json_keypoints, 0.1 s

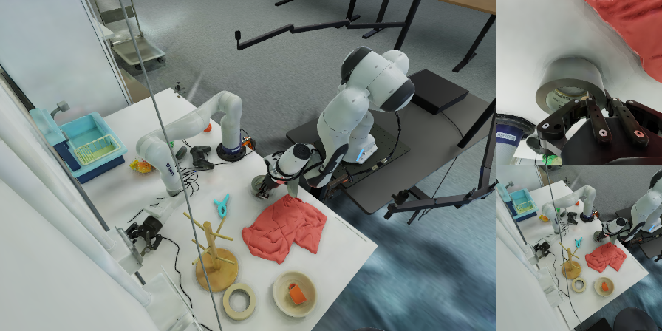R 490 -49 31, 30 -30 -91, 70 72 0, 20. Camera 912 525 1049, -35 -55 -76, -85 53 0
{"arm": {"points": [453.7, -13.2, 139.9, 476.0, -63.2, 31.3, 503.8, -34.6, 31.2]}}

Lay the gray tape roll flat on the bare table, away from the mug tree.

{"arm": {"points": [451.8, -13.0, 141.8, 480.9, -55.9, 33.1, 495.2, -41.2, 33.1]}}
